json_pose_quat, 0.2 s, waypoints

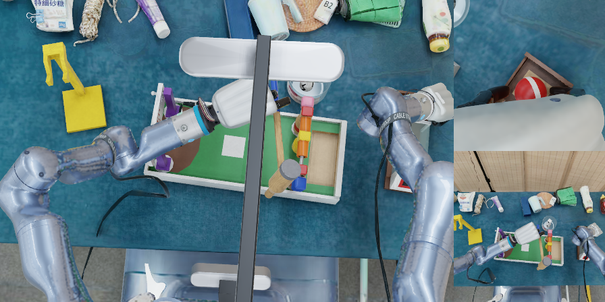R 507 -388 38, 21 32 -92, 49 -85 -18, 58, tips -9 86 127, -23 132 146, -25 79 89, -39 79 74, -58 82 68. L 431 -66 219, 15 -63 -76, 21 -73 65, 12, tips 2 99 115, 23 110 141, 24 77 86, 39 75 74, 56 75 66. Camera 32 7 1244, 28 2 -96, 6 -100 0
{"right": {"position": [0.507, -0.388, 0.038], "rotation": [0.131, -0.952, -0.238, -0.143], "gripper": 0.058, "thumb": [-0.009, 0.086, 0.127], "index": [-0.023, 0.132, 0.146], "middle": [-0.025, 0.079, 0.089], "ring": [-0.039, 0.079, 0.074], "little": [-0.058, 0.082, 0.068]}, "left": {"position": [0.431, -0.066, 0.219], "rotation": [0.345, 0.930, 0.124, 0.036], "gripper": 0.012, "thumb": [0.002, 0.099, 0.115], "index": [0.023, 0.110, 0.141], "middle": [0.024, 0.077, 0.086], "ring": [0.039, 0.075, 0.074], "little": [0.056, 0.075, 0.066]}}

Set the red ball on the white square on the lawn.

{"right": {"gripper": 0.064, "thumb": [-0.009, 0.087, 0.126], "index": [-0.023, 0.131, 0.146]}, "left": {"rotation": [0.344, 0.930, 0.125, 0.035], "gripper": 0.000}}
